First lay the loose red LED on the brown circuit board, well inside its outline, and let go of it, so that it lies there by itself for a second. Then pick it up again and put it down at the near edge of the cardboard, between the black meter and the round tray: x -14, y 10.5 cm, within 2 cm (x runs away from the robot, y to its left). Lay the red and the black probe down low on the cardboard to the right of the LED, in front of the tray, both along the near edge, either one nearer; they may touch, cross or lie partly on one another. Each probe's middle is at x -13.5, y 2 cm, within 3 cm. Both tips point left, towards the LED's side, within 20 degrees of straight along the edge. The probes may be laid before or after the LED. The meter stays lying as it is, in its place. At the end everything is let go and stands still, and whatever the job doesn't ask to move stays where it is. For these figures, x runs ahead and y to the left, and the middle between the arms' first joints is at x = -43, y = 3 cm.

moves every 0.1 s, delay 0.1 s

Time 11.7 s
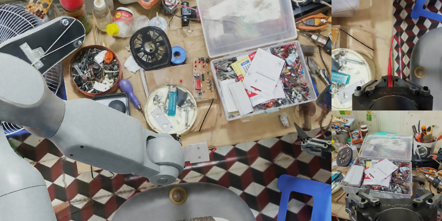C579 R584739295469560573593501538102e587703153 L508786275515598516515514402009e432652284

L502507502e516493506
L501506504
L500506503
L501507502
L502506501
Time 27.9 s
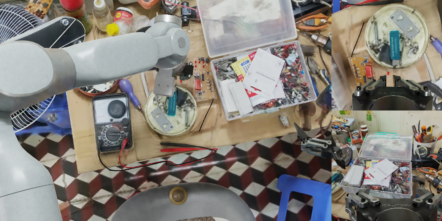C579 R584739295469560573593501538102e587703153 L507778324513599504402512513015e437647286

Le496506499
hold
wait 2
L500501500
L501504498
L501505497
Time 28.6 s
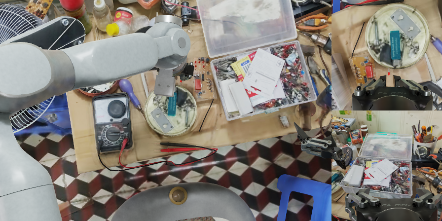C579 R584739295469560573593501538102e587703153 L507779324513599504402512513015e436649285

L501506497e494515498
L502506498e493517497
L502506497
L501504501
L501506501
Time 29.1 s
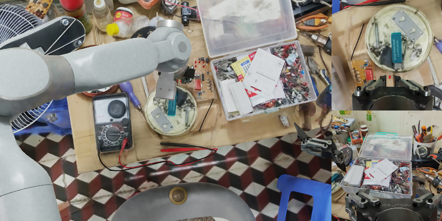C579 R584739295469560573593501538102e587703153 L508782323513599504402512513015e435654285

L501504500
L501503500
L501503500e497509498
L501504500e497510498
L501504499
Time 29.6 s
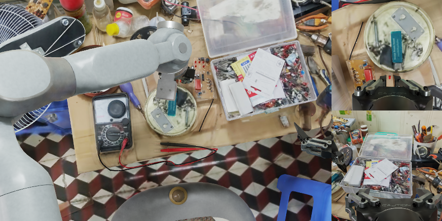C579 R584739295469560573593501538102e587703153 L508784323513599504402512513015e435656285

L499502501500500500485
L499501500500500500485
L500501500500500500492
hold
hold
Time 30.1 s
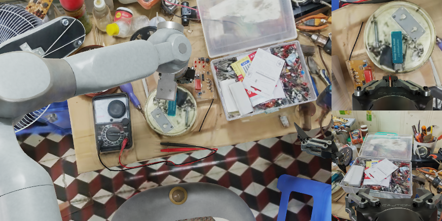C579 R584739295469560573593501538102e587703153 L508784323513599504402512513004e434657284

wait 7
L500499500
L499498500
hold
L499494499499496500497
L499490499498491499497
L501485500497486498497
L502482500497483498497
L504485500497483498497
L506489499496483498497
